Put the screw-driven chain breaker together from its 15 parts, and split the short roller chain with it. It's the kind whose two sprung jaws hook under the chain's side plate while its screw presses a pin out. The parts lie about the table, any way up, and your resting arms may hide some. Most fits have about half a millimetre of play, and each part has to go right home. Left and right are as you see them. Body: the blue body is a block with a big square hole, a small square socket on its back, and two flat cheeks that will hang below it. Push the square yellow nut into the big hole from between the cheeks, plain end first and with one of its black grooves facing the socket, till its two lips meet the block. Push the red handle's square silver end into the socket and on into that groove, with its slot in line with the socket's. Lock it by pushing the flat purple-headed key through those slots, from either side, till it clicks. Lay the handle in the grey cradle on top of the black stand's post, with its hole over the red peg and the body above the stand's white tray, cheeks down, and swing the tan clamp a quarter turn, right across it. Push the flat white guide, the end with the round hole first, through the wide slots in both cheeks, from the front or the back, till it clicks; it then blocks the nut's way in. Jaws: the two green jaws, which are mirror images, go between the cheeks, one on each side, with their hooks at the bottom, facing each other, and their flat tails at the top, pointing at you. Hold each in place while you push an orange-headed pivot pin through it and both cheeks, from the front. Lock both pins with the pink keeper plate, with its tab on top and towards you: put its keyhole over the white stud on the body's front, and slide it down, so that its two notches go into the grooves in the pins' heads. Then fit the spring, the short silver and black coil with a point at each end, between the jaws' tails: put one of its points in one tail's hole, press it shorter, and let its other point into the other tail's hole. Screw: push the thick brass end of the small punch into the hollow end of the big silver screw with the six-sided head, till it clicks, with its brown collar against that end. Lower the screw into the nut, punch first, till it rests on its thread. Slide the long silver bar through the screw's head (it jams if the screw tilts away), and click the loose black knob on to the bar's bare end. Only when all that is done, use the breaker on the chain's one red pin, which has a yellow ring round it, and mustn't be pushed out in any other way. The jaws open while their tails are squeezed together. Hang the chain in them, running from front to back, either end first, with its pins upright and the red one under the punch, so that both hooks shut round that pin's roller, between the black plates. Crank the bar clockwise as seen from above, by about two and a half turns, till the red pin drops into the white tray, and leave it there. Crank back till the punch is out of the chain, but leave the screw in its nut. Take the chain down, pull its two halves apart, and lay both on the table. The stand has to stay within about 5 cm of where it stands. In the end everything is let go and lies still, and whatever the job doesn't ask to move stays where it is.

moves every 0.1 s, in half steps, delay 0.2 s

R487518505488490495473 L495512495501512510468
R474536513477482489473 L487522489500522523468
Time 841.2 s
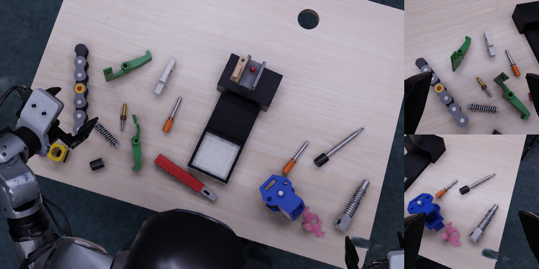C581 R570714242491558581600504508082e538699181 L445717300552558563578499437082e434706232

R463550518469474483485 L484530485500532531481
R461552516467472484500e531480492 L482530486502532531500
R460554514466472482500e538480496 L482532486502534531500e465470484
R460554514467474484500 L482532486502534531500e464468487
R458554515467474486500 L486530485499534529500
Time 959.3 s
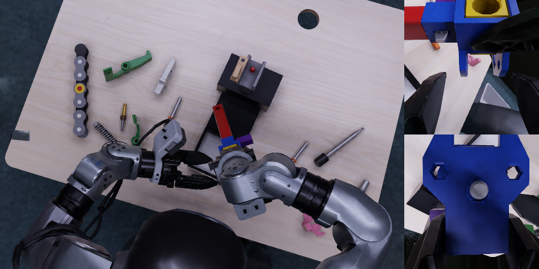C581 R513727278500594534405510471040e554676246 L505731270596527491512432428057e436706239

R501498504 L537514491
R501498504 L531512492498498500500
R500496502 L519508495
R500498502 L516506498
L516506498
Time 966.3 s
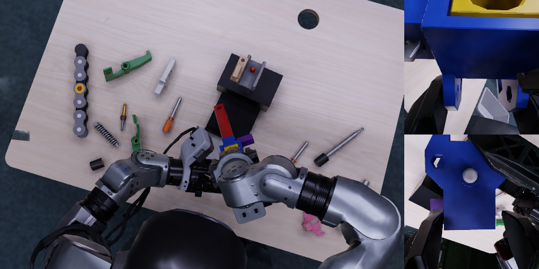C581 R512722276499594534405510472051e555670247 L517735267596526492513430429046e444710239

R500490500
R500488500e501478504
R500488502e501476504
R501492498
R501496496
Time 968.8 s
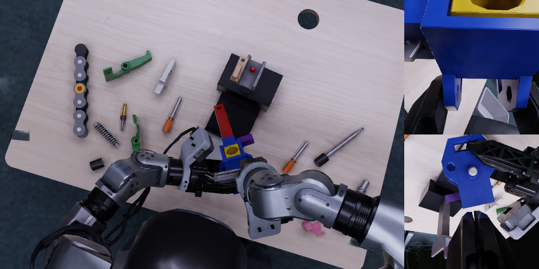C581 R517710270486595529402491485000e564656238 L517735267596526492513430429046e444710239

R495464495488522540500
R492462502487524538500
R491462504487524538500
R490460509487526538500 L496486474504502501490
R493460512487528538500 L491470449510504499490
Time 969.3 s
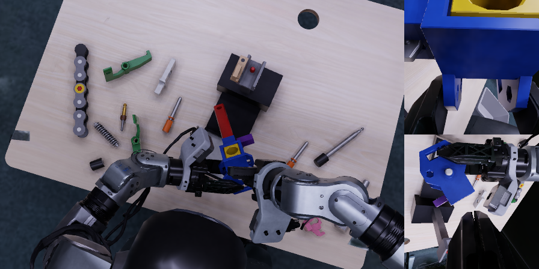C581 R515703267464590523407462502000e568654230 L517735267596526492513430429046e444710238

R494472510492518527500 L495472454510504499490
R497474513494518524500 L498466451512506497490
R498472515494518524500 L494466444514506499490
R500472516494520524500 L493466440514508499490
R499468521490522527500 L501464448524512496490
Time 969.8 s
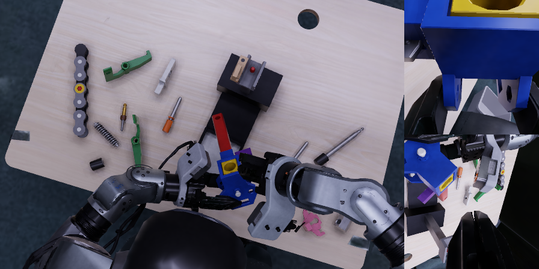C581 R514696269448582523419444519000e570653226 L515730259596526492512434426046e440709232

R499464527489528532500 L507468453533518494490
R501458535488532536500e504510493 L515480461538522495490
R501458537488534536500e504512493 L522490472540526496490
R503456543490534535500 L527502485539526498490
R503456545492534533500 L527510491537528501490
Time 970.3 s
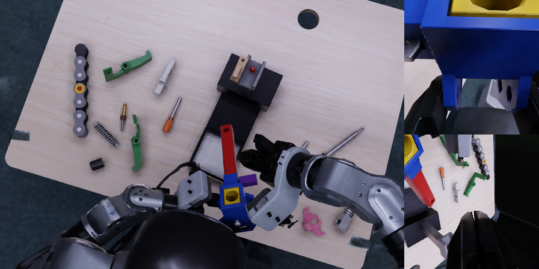C581 R513690273436572527438431537000e570653224 L516725249596526487502451413046e436707229

R504462547490536534500 L524516498536528503490
R506466548490536534500 L521516503534530506490
R509472551489538532500 L512516515533530508490
R511474553489538532500 L505516528534530510490
R511478553489538530500 L485514547528526512490
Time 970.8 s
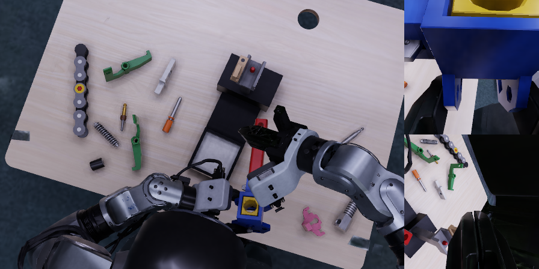C581 R513683282429558539467423555000e570655224 L522726250591532475482477404046e439708239

R513482550488536526500 L473510563523522511490
R512488540492528518500 L473508558517514508490
R512490538494526516500 L473502565513508503490
R512490540494528516500 L466498568511506503490
R512492540494528516500 L463498575511504503490
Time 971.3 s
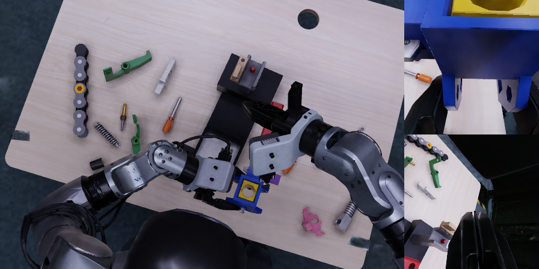C581 R515680291429549551496425567000e570656227 L519728259583543465465492407046e440705252

R514498546492532517500 L466494570509504502490
R515502550490536517500 L471494563506504500490
R514500538493528512500 L479494547
R515504533492528510500e495514514 L482494542504500501490
R512506532492526510500 L484494541
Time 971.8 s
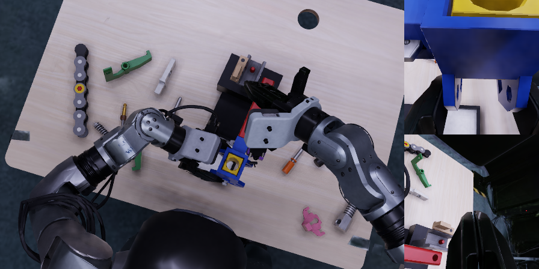C581 R516681299435545561519432571000e569658230 L512728272580547462459496409046e440701257

R511504534492528510500 L483494546506498500490
R510498524497520505500 L487494536
R512500522497518503500 L489494530504498501490
R509498520499516504500 L490492527
R507500519499514504500 L490492527
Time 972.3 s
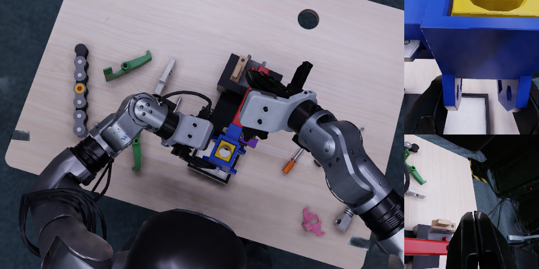C581 R517684304443547567535439571000e567660233 L509728277578549461457497410046e441699260

R509498518499514502500 L492492527506498499490
R508498516499512502500 L494494526506498499490
R506498515499512502500 L494492524506496499490
R508496515500512502500 L494492524504496499490
R506496515500510502500 L495492522
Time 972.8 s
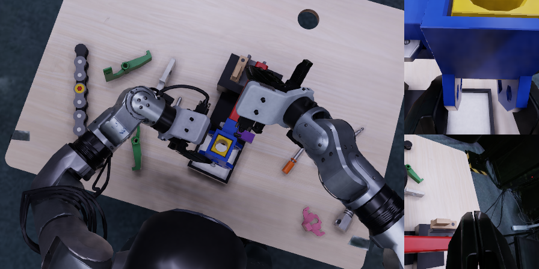C581 R517687307447548570543444571000e566661236 L507728279578549461456498410046e441699261

R505492513502506500500 L497494521
R504488509 L498492517
R506486507 L500492516
R503488505 L501492514
R504488507 L500492516
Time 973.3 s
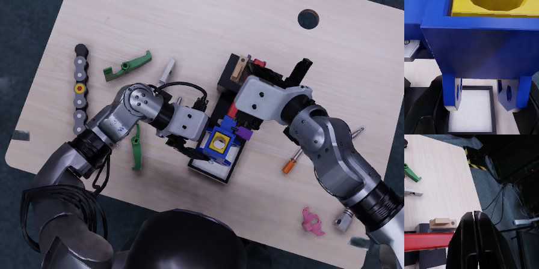C581 R517688308450549571546446570000e565662237 L506728280578549461456498410046e441698262

R504488507 L501490514
R503488505 L501490514
R503488505 L501490514
R503488505 L500492515
R505488505 L500492516
R503488505 L500492515
R503488505 L500492515
R503488505 L501492514
R503488505 L501492514
R503488505 L501492514
R503488505 L501492514
R503488505 L501492514
R503488505 L499494513
R506488507 L498496509
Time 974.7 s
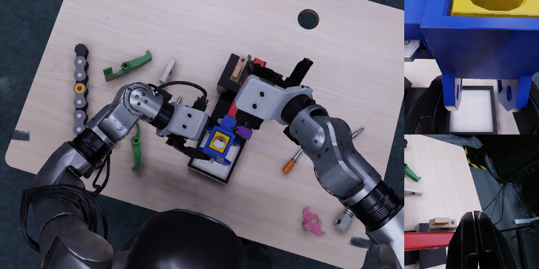C581 R517688308450549571546446570000e565662237 L506728281578549461456499410046e441698262

R505490505 L500498506
R503492503 L499498504
R503492503 L499498504
R503492503 L499500504
R501492504 L499500504
R501492504 L499500504
R503492503
R503494503
R503494503
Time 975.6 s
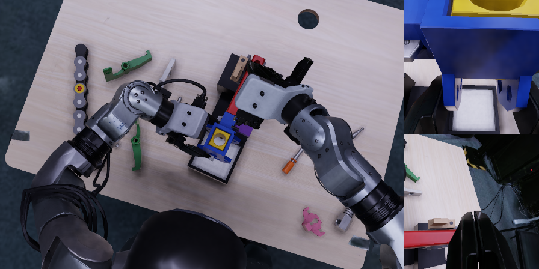C581 R518687308450549572546445570000e565662237 L506727282578549462457499410046e441698262

R500512515495516503500
R498530525487530507500
R499550529479540507500
R503556530477542506500
R491564523476540502500
R490566519475540500500
R499544513483528498500
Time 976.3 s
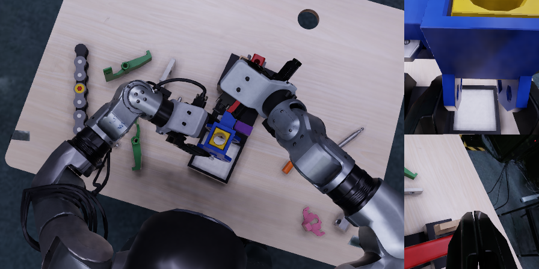C581 R515697313463556574563456564000e559666244 L506727282578549462457499410046e441698262

R498534509487522497500
R489528507491518496500 Le493490506
R484518504493510498500 Le493490506
R501504506497506497500 L500500494
R505496505 L504500491
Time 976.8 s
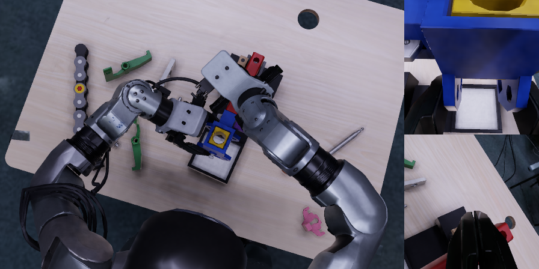C581 R511707314477566572574464557000e551671250 L506727283578550463458500409046e441698263

R500496502e496506501 L503500495
R498496500e498508499 L501500496
R501494504 L501500496
R499494502 L501500496
L501500496
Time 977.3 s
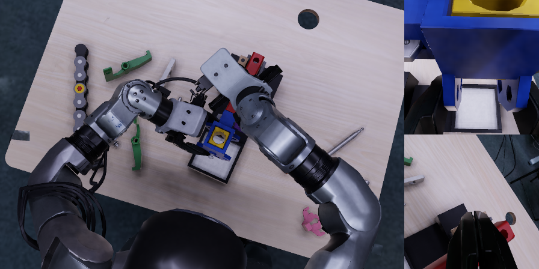C581 R512708315479567571575464556000e549671251 L506727283579550463457500409046e441697263

L501500496
L501500496
L501500496
L501500496
L501502496
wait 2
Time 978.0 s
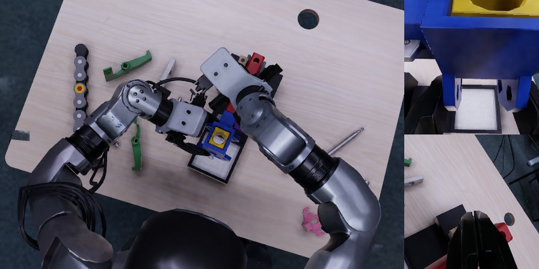C581 R512707315479567571575464556000e549672251 L506727283579550463457500410046e441697263

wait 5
L501506498500498500490
L501510498500496498490
L501514498
L500514500
L499516502
L498516500
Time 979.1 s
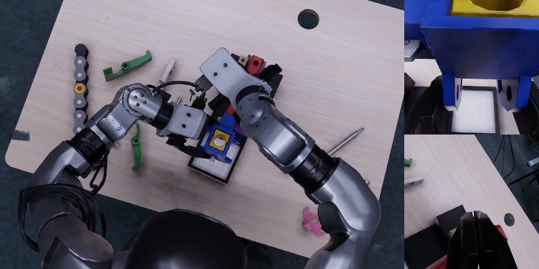C581 R512707315479567572574464556000e549672251 L507729282580548463458499409046e441698262

L498514500
L498514500
L498510500
L498506500
L498504500
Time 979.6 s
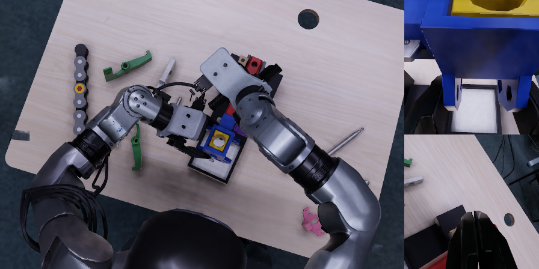C581 R512707315479567572574464556000e549672251 L507731282580548464459500409046e441698262

L498504500
hold
hold
hold
hold
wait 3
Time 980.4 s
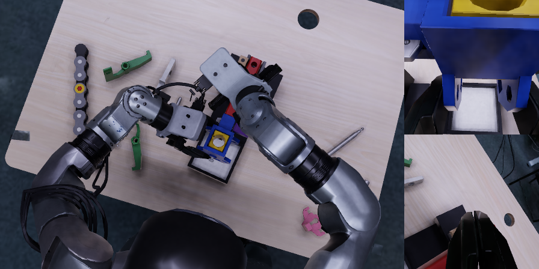C581 R512707315479567572574464556000e549672251 L506732282580549464459500409046e442699262

L500506498498500500490
L500510498
L500514500
L498516500
L498516500
L498514500
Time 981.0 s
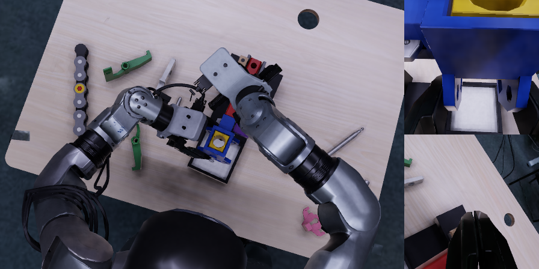C581 R512707315479567572574464556000e549672251 L507733282580549464459499409046e442699262

L498510500
L498506500
hold
hold
hold
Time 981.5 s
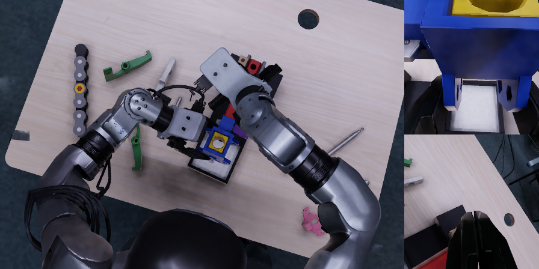C581 R512707315479567572574464556000e549672251 L507735282580548464459500409046e443700261

hold
R486508501
R476514502
R477518506
R487516505
R493518504
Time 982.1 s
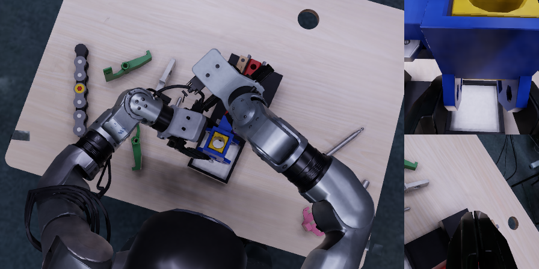C581 R508708315478566571574464557000e547672252 L507735282580548464459500409046e443700261

R499518502
R500520502
R500520500
R500518500
R500518500
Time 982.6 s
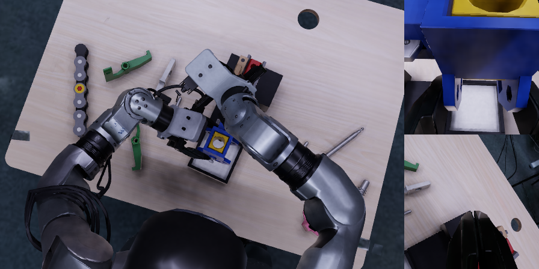C581 R506711316478566572574464556000e545674253 L507735282580548464459500409046e443700262

R500518500
R500514500
R502510500
R504508499
R504508499
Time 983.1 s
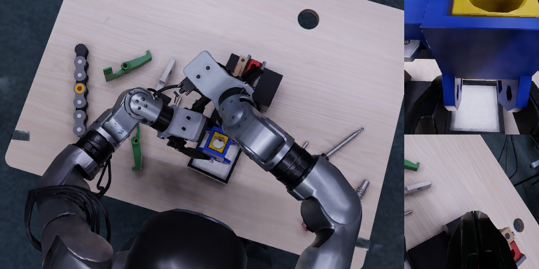C581 R505713316478566572574464556000e544675252 L507735282580548464459500409046e443700262

R502508500
R504506499
R504506499
R504506499
R503506497
R503506497
R503506497
R503506497
R501506498
R502506500
R502504500
hold
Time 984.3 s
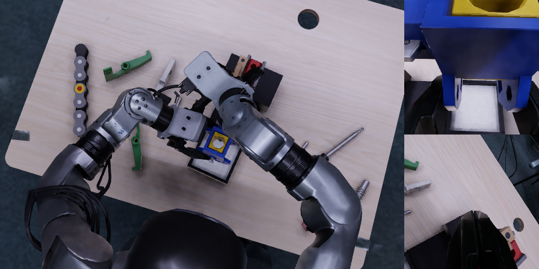C581 R505714316479566572574463556000e544675252 L507735282580548464459500409046e443700262

hold
hold
R506502499
R509502496
R509502494
R503500495
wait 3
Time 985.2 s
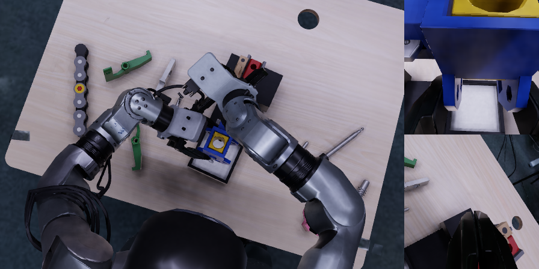C581 R507714316479566572574463556000e545676252 L507735282580548464459500409046e443700262

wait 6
R503502497
R507502494
R510502491
R512502491
R512504491
R512504491
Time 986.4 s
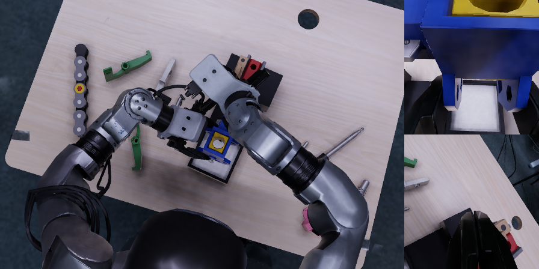C581 R508713315479566572574463556000e547676251 L506735282580548464459500409046e443700262

R513504493
R513502493
R511498495
R511496495
R510496498
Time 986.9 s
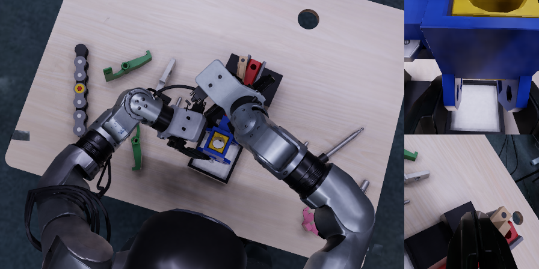C581 R510714312479567571574464556000e549676250 L506735282580548464459500409046e443700262

R510494498
R510494498
R510494498
R510494499
R511494501
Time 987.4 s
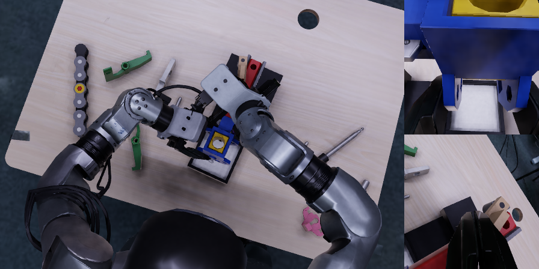C581 R512715311479567571574464557000e551676248 L506735282580548464459500409046e443700262

R513494501
R513494503
R513494503
R512494505
R514494505
